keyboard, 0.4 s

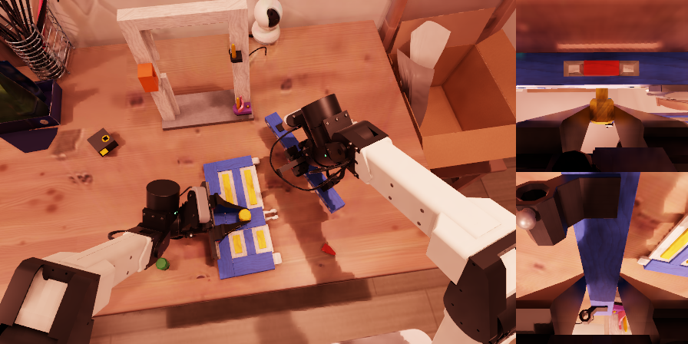R 99 658 329, -22 90 37, -87 -1 -49, 32. L -29 709 206, 92 34 20, -20 -1 98, 26. Camera 752, 0 91 40, 100 0 0

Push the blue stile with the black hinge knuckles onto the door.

R> a5 f5 s47 e6 x32 L> r1 x26
